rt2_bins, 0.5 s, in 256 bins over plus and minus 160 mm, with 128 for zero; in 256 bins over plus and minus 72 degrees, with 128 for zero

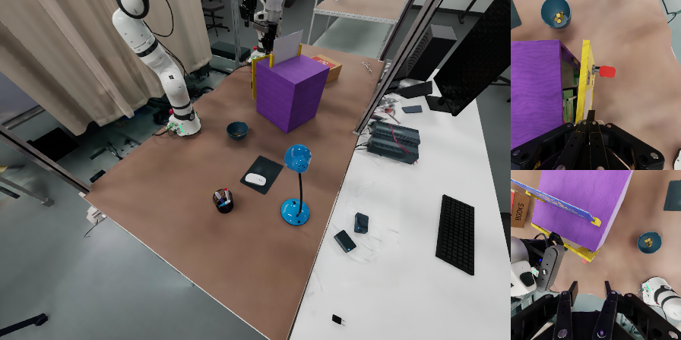R 258 -156 545, -9 16 -98, 5 -98 -17, 50. L 286 7 337, -5 -13 -99, -92 39 0, 0. Camera 856 -1144 861, -29 51 -81, 87 49 -1

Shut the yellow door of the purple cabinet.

0 91 115 103 99 124 199 110 132 127 128 128 129 129 255
